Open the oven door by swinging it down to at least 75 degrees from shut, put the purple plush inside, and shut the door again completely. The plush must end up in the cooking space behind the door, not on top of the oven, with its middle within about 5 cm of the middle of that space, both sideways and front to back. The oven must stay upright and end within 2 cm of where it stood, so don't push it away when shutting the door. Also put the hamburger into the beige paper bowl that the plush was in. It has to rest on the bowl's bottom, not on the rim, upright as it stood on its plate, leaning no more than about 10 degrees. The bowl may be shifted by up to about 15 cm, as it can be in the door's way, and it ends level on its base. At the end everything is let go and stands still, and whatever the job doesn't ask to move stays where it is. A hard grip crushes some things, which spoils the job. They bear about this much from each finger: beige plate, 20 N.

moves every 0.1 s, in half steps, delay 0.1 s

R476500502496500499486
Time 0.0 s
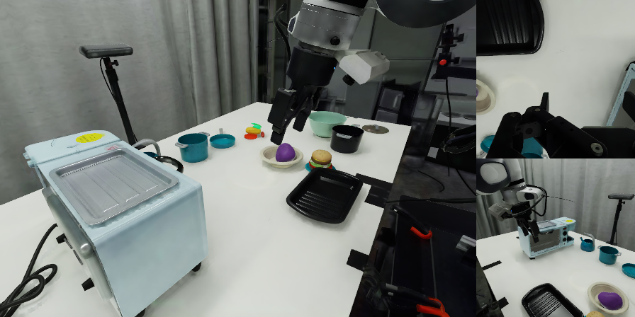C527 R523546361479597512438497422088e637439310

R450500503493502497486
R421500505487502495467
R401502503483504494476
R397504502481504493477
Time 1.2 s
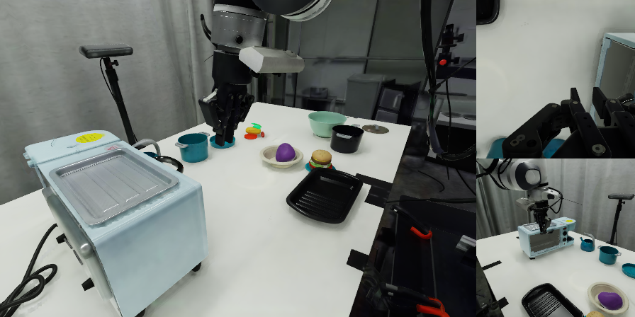C527 R488548364484599497436487424024e605442328

R403516498486504493500
R424512497488504493500
R435510497489504494500
R446506497489504494500
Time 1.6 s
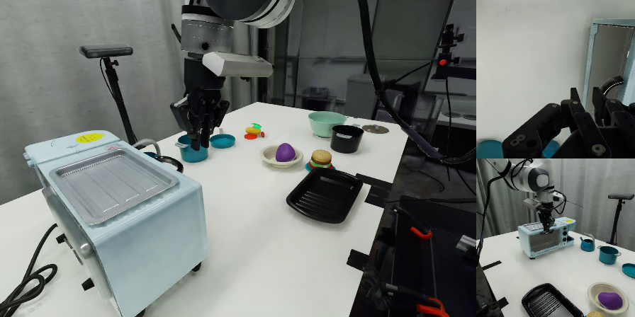C527 R477551364485599493436485425024e594447334

R450504496491504495500
R456502497491504495500
R462502494493504495500
R468502494493504495500
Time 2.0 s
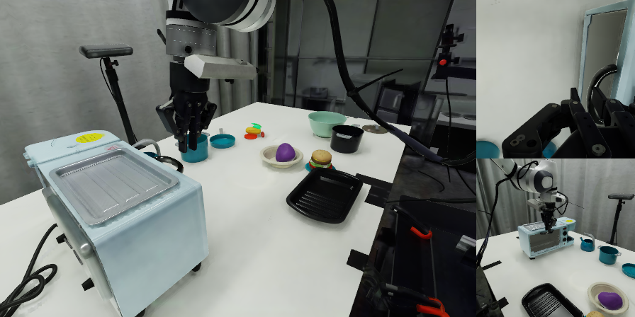C527 R471552365486599490435484425024e589451336

R472502494493504495500
R474500495493504495500
R476500495493504495500
R479500494495504496500
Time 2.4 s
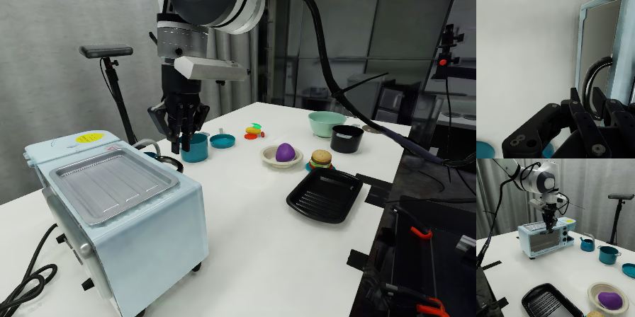C527 R467552365487599489435483426024e586453338

R485500494495504496500
R490498492495504496500
R496496494495504496500
R498496493497504497500
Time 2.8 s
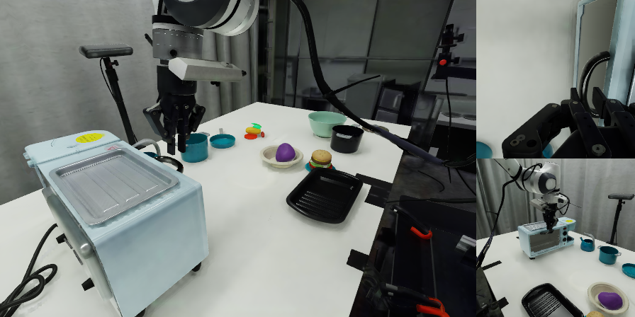C527 R465553365487598488435483426024e584454339

R498496493497504497500
R498496493497504497500
R498496493
R500498496
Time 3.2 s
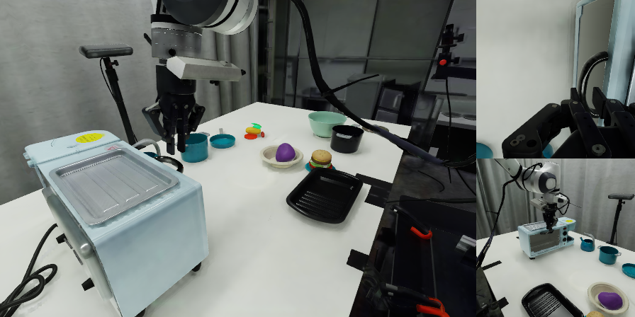C527 R465552364488599488434483427024e584454339

hold
hold
hold
hold
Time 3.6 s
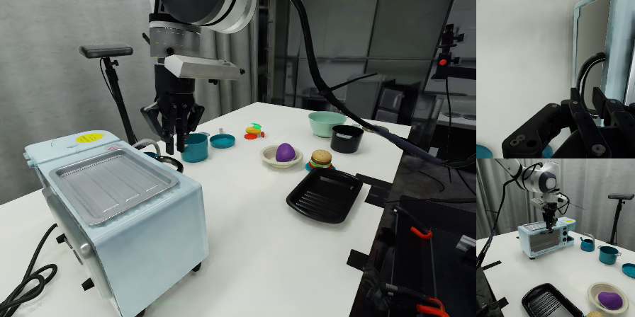C527 R465553364488598487434483427024e583455339

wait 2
R496520500
R492542499
R488558498
R486564497
R485554499
R487540501
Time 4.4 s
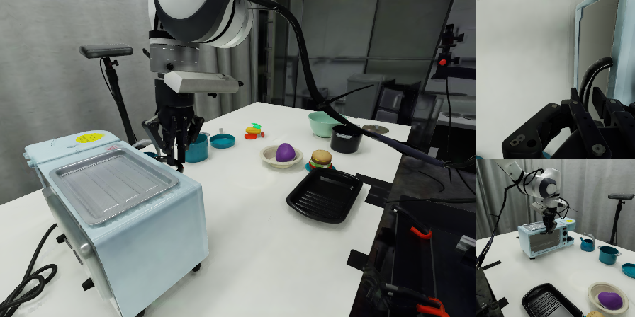C527 R465561363490598486433483428024e581457340

R495524509502500505500
R503512516502500507500
R517508530498500510500
R530510541495498513500
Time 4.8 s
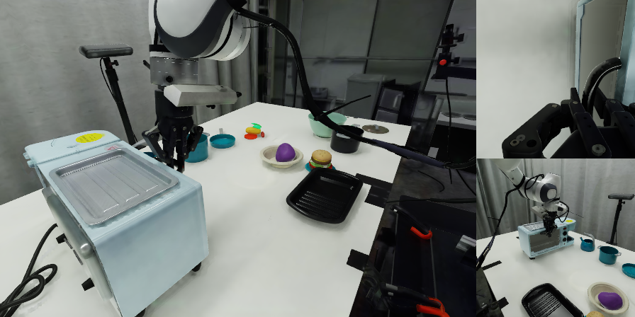C527 R464564363489598485433482428024e580458341

R549522557490496515500
R565530565489496517500
R560522552493496514500
R562528547492496516500
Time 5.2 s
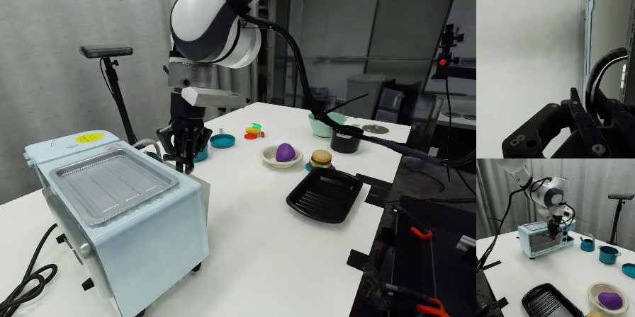C527 R469569373484596478433473431024e582458345

R560534539491496518500
R556532532493496519500
R558546534493496519500
R555556536491496518500
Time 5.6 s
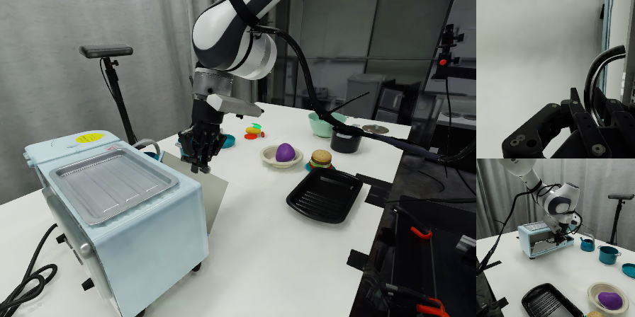C527 R475574379477593471435464433024e584458350

R549554529494496517500
R541566528493496519500
R533576525491496518500
R523562517494496517500
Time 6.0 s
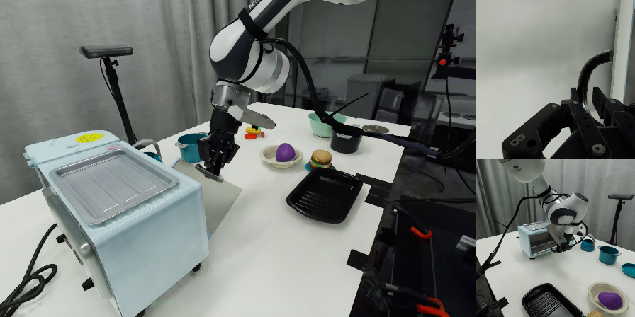C527 R482583384471589465438455436024e586460355

R518564515494496515500
R513562511496496516500
R508554507497498514500
R505546504497498514500
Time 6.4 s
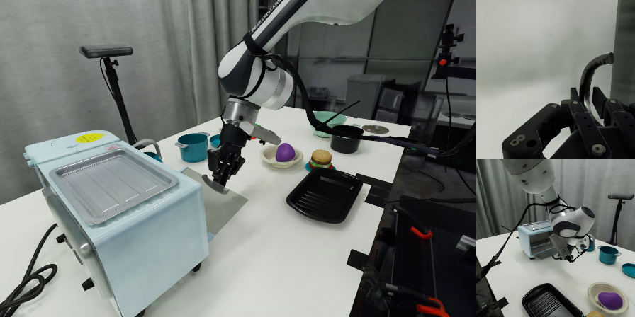C527 R484593386467585460441448438024e586465361

R504520506500498511500
R504498508503498510500
R508468518506498507500
R514448525506498507500
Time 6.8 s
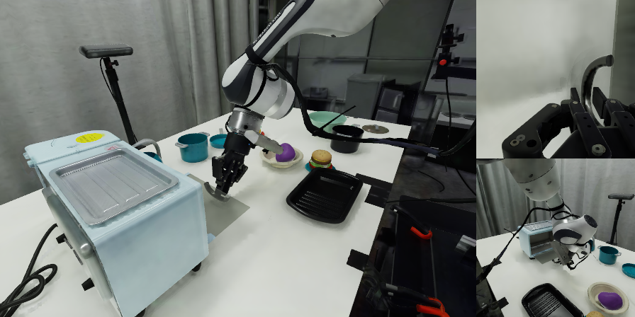C527 R485596386465584458442445440024e586466364

R519412524504498506500
R525382518505496504500
R524400509503496503500
R523430502
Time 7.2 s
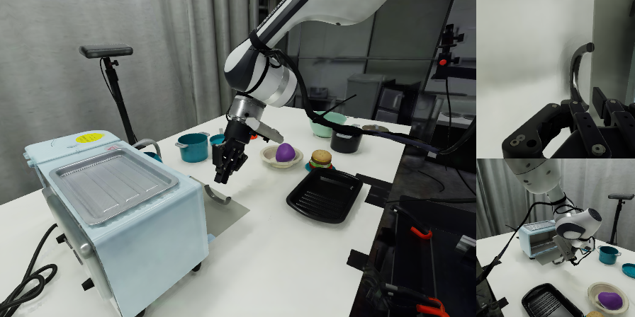C527 R485585391462583459444444439024e589463362

R523466496
R524490492
R525500490
R524500492
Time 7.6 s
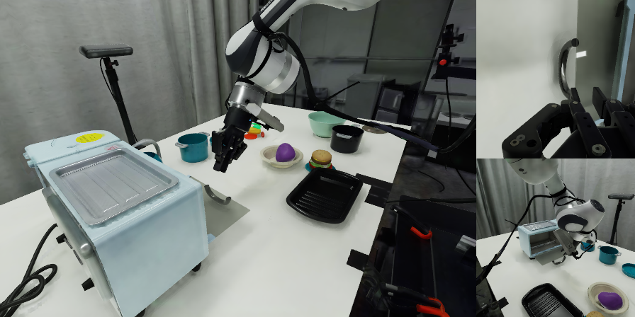C527 R485581391462583459444444439024e591460360

R521496495
R515492499
R510492502
R506494502
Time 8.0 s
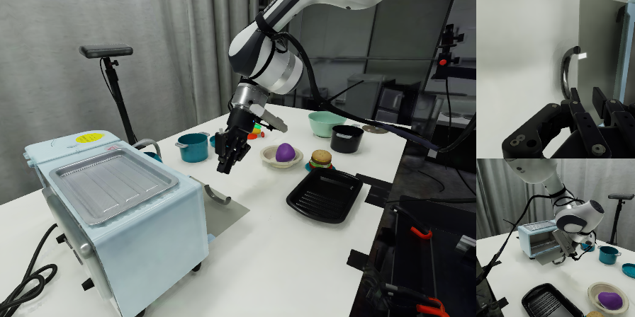C527 R488581390463583458444444439024e592459360

hold
R499504504
R497506503
R497506503
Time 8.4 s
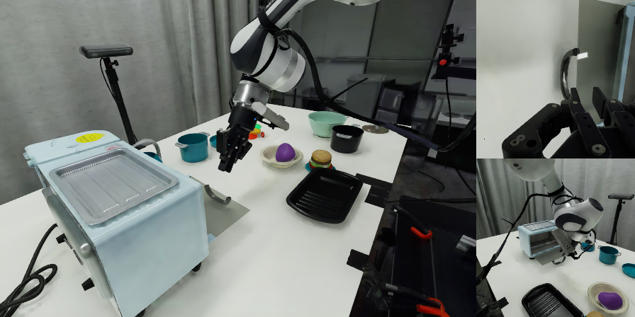C527 R488580390463584459444445438024e593458359

R497504503
R495504502
R495504502
R495504502
R496504500
R496504500
R496504500
R495504502
R495502502
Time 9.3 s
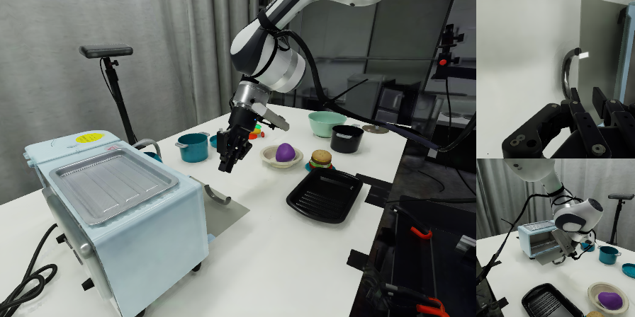C527 R489581390463584460444445438024e593458359

R495500502
R495498502
R495498502
R496498500
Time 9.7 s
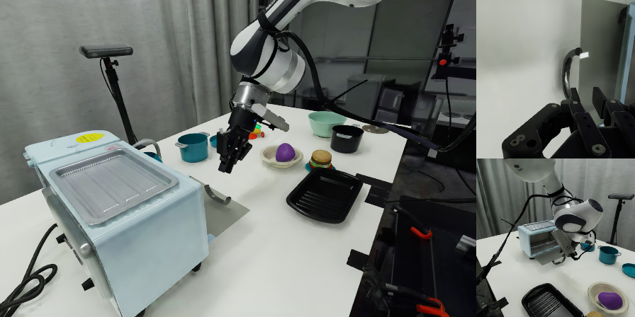C527 R488581390463584460444445438024e592459359

hold
hold
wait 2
R513500511504492501500
R525500524509484505500
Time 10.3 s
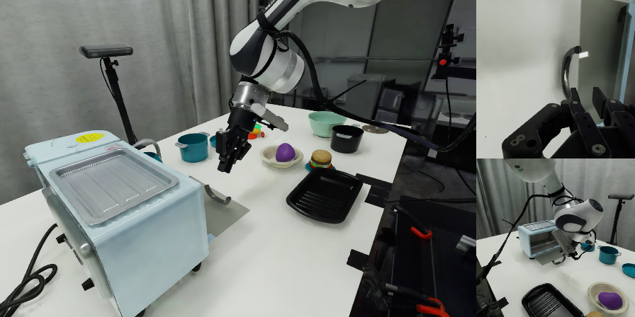C527 R488581390463584460444445438024e593459360

R545500545515470512500
R562500562518460515500
R556500551515468512500
R562498551511468511500
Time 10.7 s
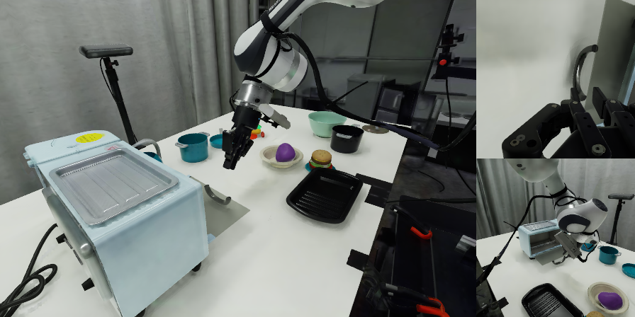C527 R493581398464585462455449427024e594459361

R565496550511466511500
R565494548511466511500
R567494550514460514500
R565492550515454516500
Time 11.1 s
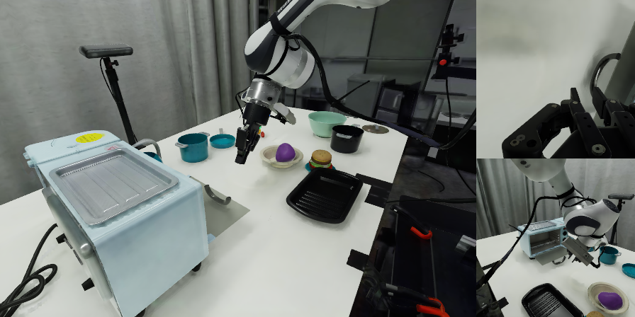C527 R501582406465586463469452418024e598459363

R565492550517450517500
R567490550519448518500
R570492554519446518500
R571492556519444518500
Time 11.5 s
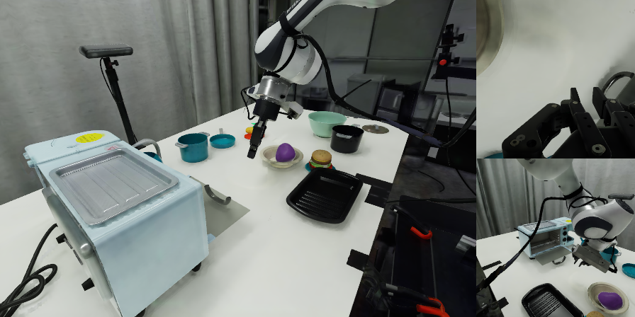C527 R510582414467588465493460409024e601459366

R574492560519444518500
R573492561519446518500
R571494561517446517500
R567496559517444517500
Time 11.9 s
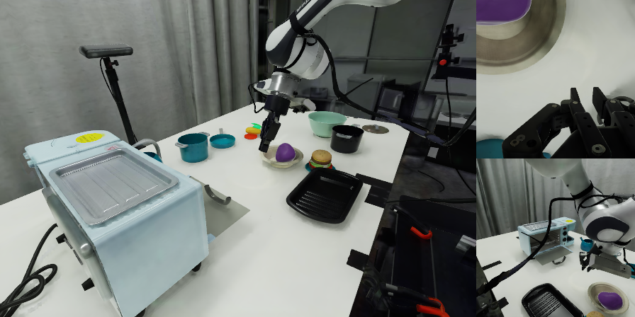C527 R520581424469589466519471406024e605459368

R563498555515444516500
R560500552515444516500
R561500555515444516508
R562500557515446516508
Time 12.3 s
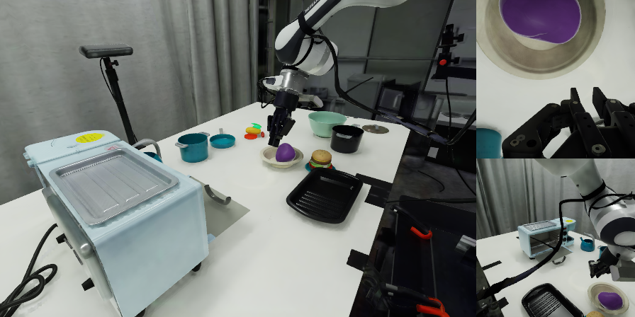C527 R529581433472590468544482412026e608460371

R547498541510458514506
R544498538508462514528
R541500532507466511528
R539500532505468510527
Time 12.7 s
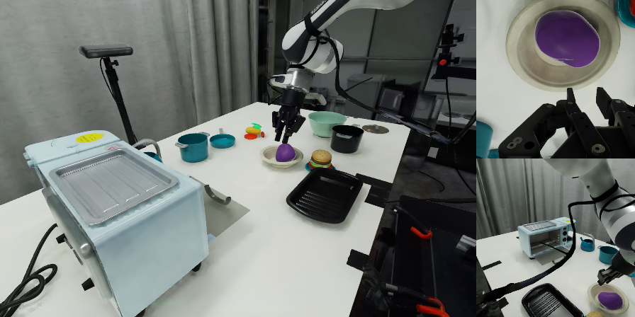C527 R536582440473591469560490420042e611462374

R536500529505470508518
R525498518502478507510
R520498514502478507529
R519498511502478507528
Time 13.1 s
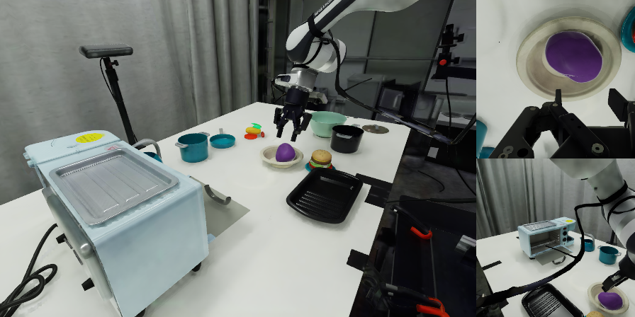C527 R539582444474592469567494426060e612463375

R519498511504476508528
R522498510502478507521
R522498510502478507512
R522498510502478507500
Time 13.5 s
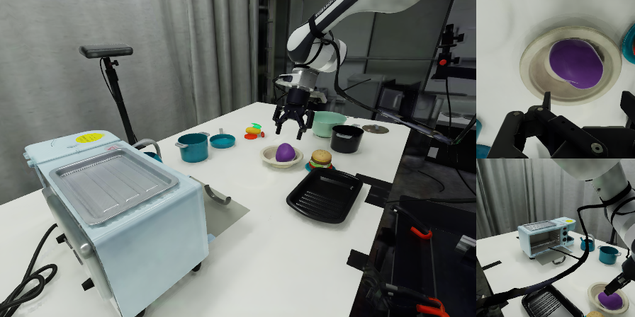C527 R541583447475592470573497432088e612464376

R518498509502480507500
R514496503500484506500
R509496499498488506500
R508494496496490505500
